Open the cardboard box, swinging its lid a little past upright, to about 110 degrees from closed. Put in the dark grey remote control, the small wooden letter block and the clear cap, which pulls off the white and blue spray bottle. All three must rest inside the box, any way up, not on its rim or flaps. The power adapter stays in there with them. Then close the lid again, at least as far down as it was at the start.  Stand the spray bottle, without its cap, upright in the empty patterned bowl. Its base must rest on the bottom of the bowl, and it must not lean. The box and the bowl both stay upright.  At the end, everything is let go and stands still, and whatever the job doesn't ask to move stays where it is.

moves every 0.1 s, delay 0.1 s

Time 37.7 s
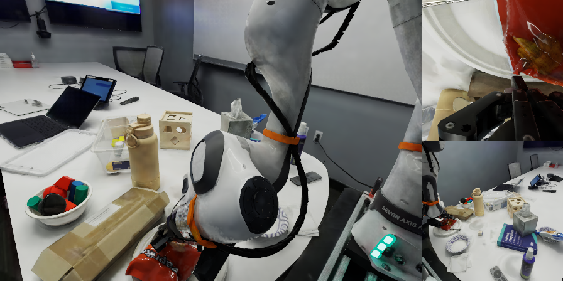C527 R480610342450573546444513418000e562464356

R499499501
hold
hold
hold
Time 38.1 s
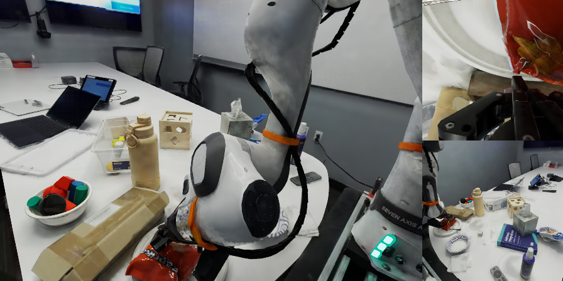C527 R480610342449572546444513418000e562464356

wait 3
R495500502
R491500503
R487501505
R485504505
R484506504
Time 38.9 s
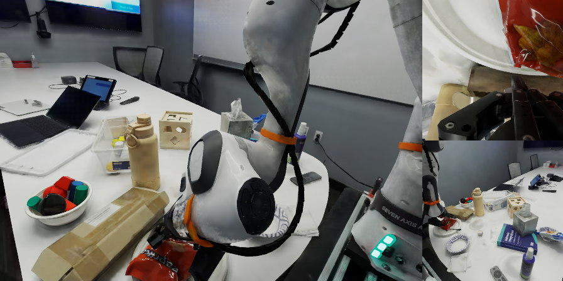C527 R477608344448571547443512419000e561464356

R483509504
R485510502499499497500
R486510501499498497500
R490509500499498497500
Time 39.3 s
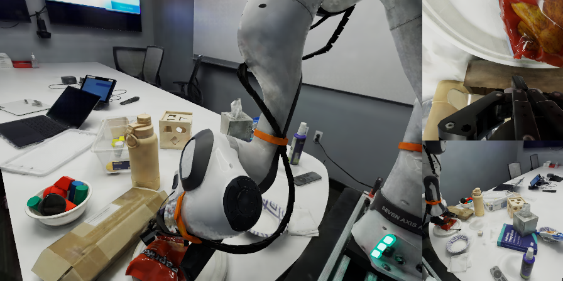C527 R473609346448571548442512419000e560466357

R494507499499498497500
R495499498499498497500
R496492498499498497500
R494484500499498497500
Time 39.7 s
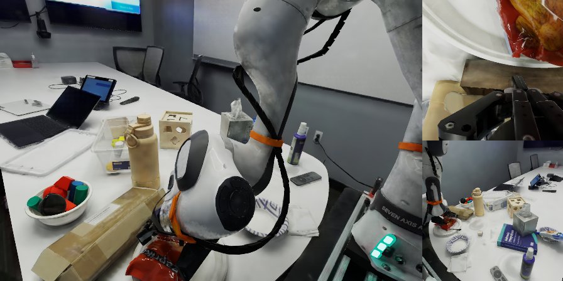C527 R471609346448571548442512419000e560467357

R493476501499499497500
R490467504498499497500
R488461506498499497500
R483457509498499497500
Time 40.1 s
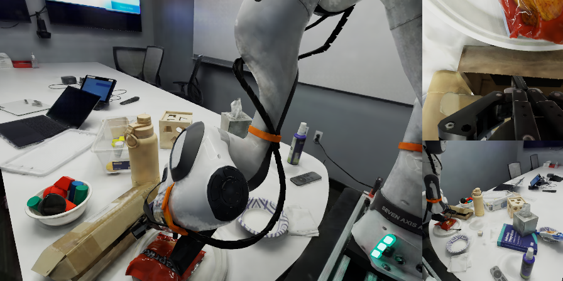C527 R467602348448571548442512419000e562464356

R481455512499499497500
R476458514499500495500
R472461516498500493500
R468468517497501489500
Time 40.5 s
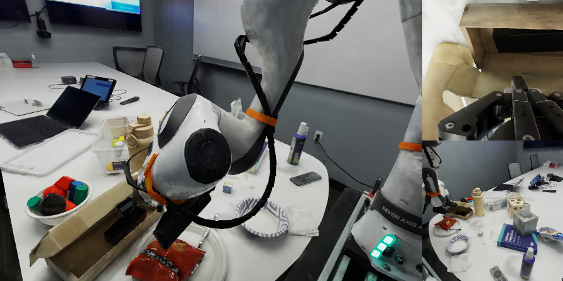C527 R460591352450571549442514420000e565460356

R465475517497502486500
R474485511496501488500
R473494511495501485500
R475503511494501483500
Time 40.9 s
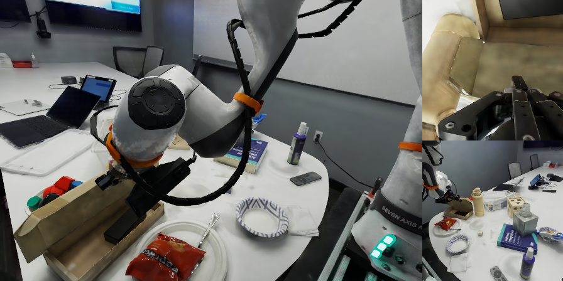C527 R451582357459576550441519422000e565461356

R476507510494501484500
R476510509492501485500
R479512508492500486500
R482512507492500487500
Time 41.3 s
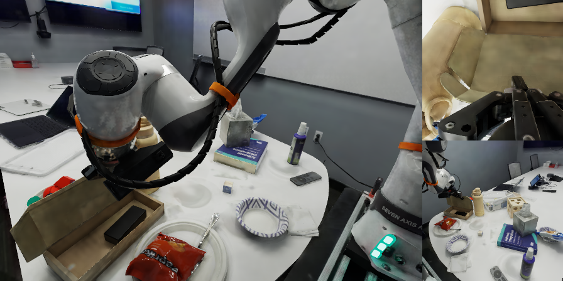C527 R444581361470582548443524422000e561466359

R486512505493500489500
R489512504493500490500
R491513503493500491500
R492512503493499491500
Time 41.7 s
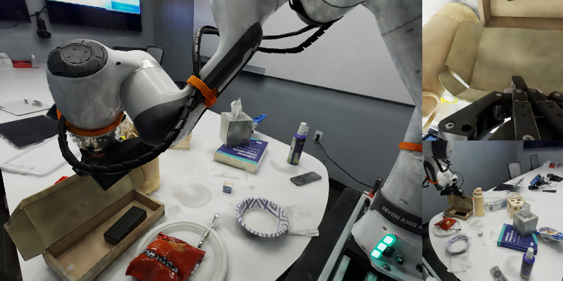C527 R440582363476586545444526421000e557471361

R493512503493499492500
R494511502493499492500
R495510502494500493500
R497508501494500494500
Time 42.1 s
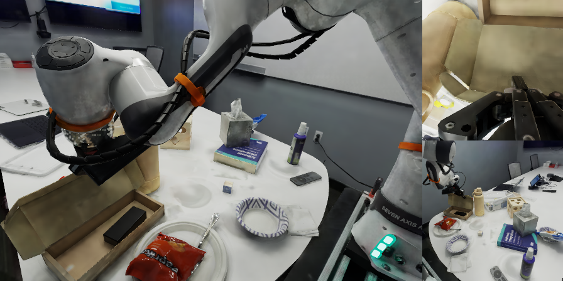C527 R438583364479588543445526420000e556473361

R499507500495500495500
R500506498495500495500
R501506498496500496500
R502505498496499496500
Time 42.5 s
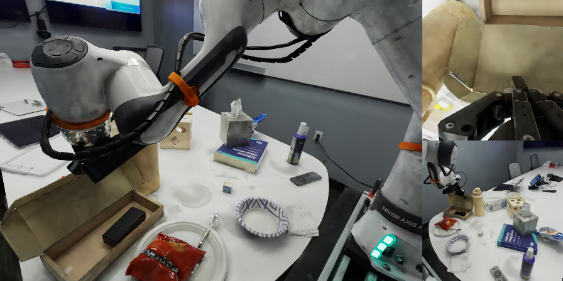C527 R437583364480588543445526420000e554475362

R502505498496499496500
R502504498497499497500
R501502500498500498500
hold
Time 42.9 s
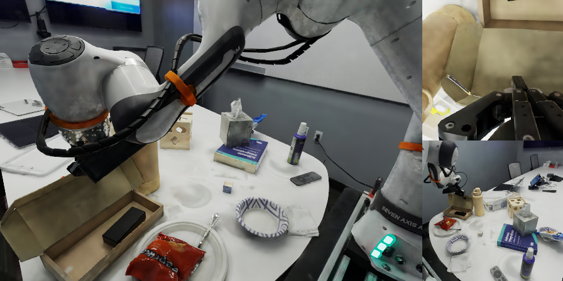C527 R437584363483590540447526419000e554476363

hold
hold
hold
hold
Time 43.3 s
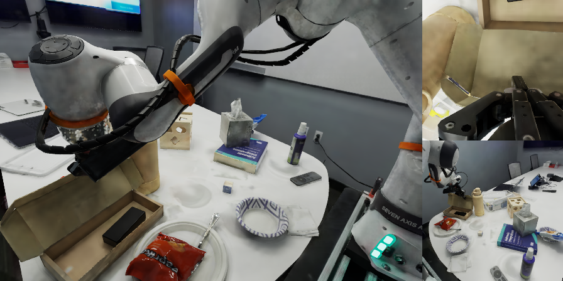C527 R437584363483591539447525419000e555475363

R508495496
R515490492
R531481485
R547473481501501500500
R559471487501504499500
R564474495501508499500
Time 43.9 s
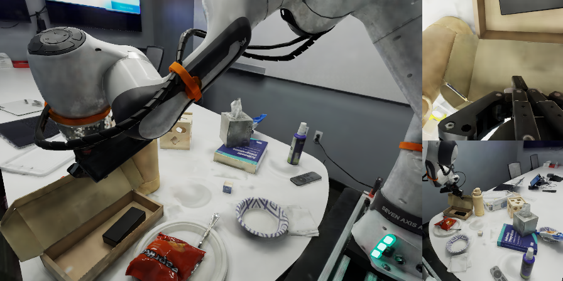C527 R444581357485592537448524418000e558471363

R567486512500513498500
R567499524499517497500
R576508535497523497514
R583513540496528497506
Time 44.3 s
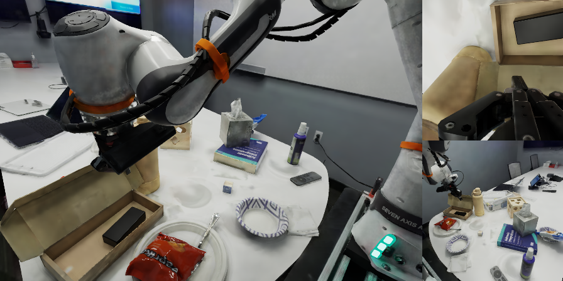C527 R463580362497594534435525428007e568461363

R590513541495532499511
R593511540496534501500
R595509538496535502514
R597506537497536503508
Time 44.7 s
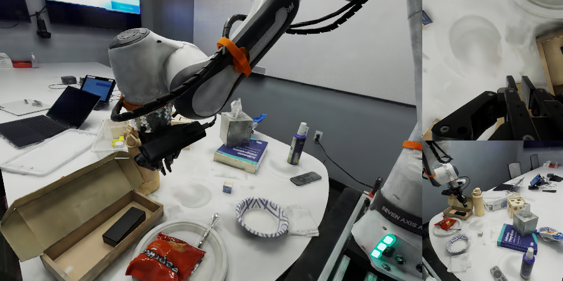C527 R488586374513596524416523451018e578454363

R597504535498537504514
R596503534498537505508
R595503533499537505515
R593503533499537505508
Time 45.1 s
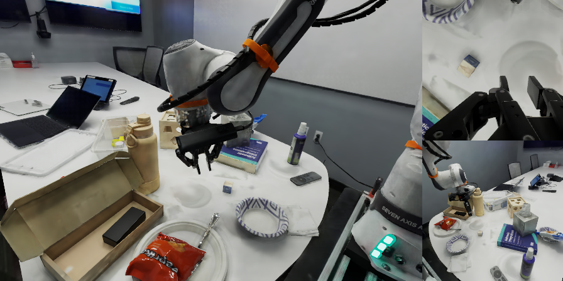C527 R514590383520597510404521482035e589448359

R592503532499537504515
R591503532499537504508
R590503532499536504515
R590504532499536504508
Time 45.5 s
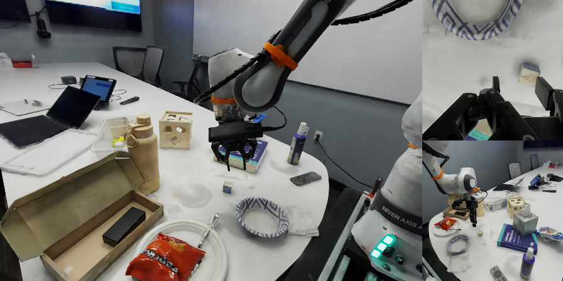C527 R537592392522598498403522514048e597444355

R590506533500536505514
R590508533501535505507
R590512533502535505512
R590514532503534506507
